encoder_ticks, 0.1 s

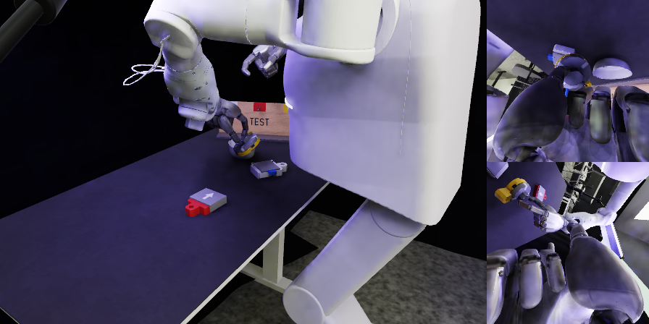R joints 128 -58 -55 91 -34 23 20, 441 -175 297, -36 79 -49, -91 -18 38, 51, tips -50 -67 201, -47 -127 200, -21 -78 100, -1 -80 94, 19 -82 88. L joints 100 -17 -45 77 -87 -20 24, 415 -51 112, -20 -29 -94, 44 -88 18, 37, tips -33 80 200, -33 129 201, -12 79 104, 7 80 96, 27 83 87. Camera -261 777 498, 57 -72 -40, -78 -62 0
3503,1383,1427,3083,1658,2310,2278,51,-50,-67,201,-47,-127,200,-21,-78,100,-1,-80,94,19,-82,88,3185,1858,1538,2922,1057,1819,2316,37,-33,80,200,-33,129,201,-12,79,104,7,80,96,27,83,87

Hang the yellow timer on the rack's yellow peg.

3530,1343,1433,3092,1687,2371,2305,54,-50,-67,200,-47,-126,200,-21,-78,99,-1,-80,94,19,-83,88,3138,1831,1592,2961,1219,1897,2289,29,-33,80,200,-33,129,201,-12,79,104,7,80,96,27,82,87
